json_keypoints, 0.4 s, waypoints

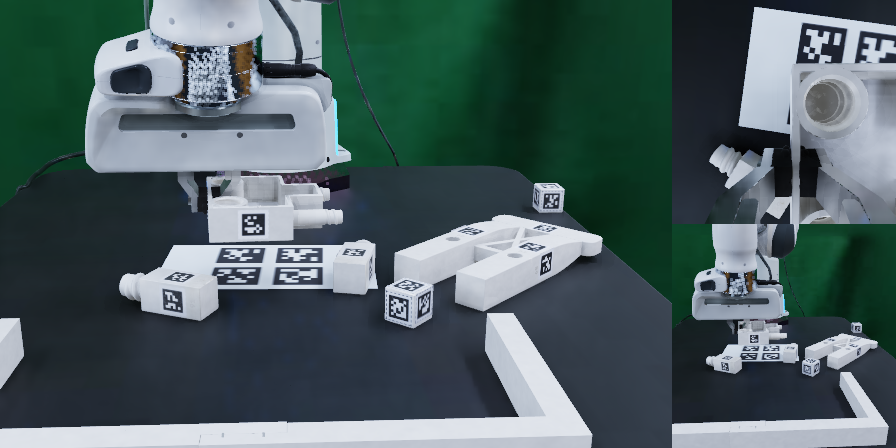R 365 -72 88, -27 -4 -96, -7 100 -2, 3. Camera 1068 -26 277, -95 9 -29, 9 100 0
{"arm": {"points": [397.4, -67.4, 203.8, 365.8, -83.9, 88.6, 364.1, -60.8, 88.1]}}

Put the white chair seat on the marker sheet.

{"arm": {"points": [340.5, -80.0, 163.4, 310.4, -87.7, 47.0, 312.1, -67.7, 47.0]}}
